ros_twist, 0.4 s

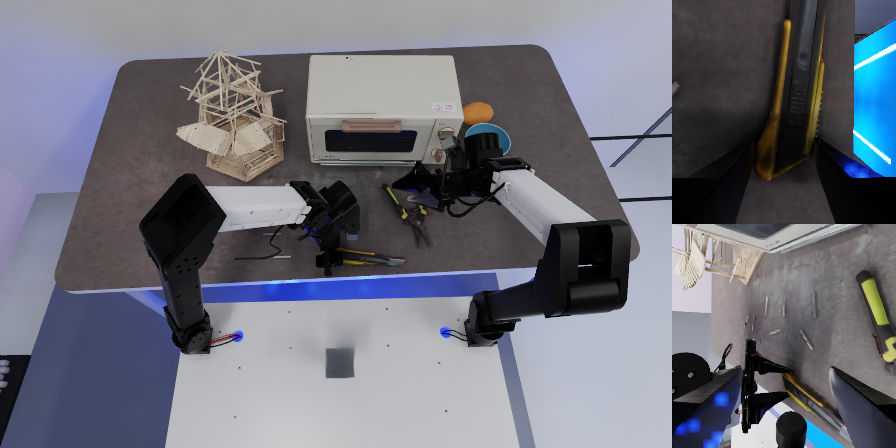R 278 -153 138, 23 79 -56, 5 -59 -81, 71. L 194 2 13, -1 -25 -97, -100 2 1, 47. Camera -176 5 847, 47 -1 -88, -3 -100 -1

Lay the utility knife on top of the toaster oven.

right_twist: {linear: {x: -0.007, y: 0.030, z: 0.043}, angular: {x: 0.26, y: 0.00, z: -0.07}}
right_gripper: {position: 0.070}
left_twist: {linear: {x: 0.011, y: 0.006, z: 0.135}, angular: {x: -0.14, y: -0.04, z: 0.35}}
left_gripper: {position: 0.022}
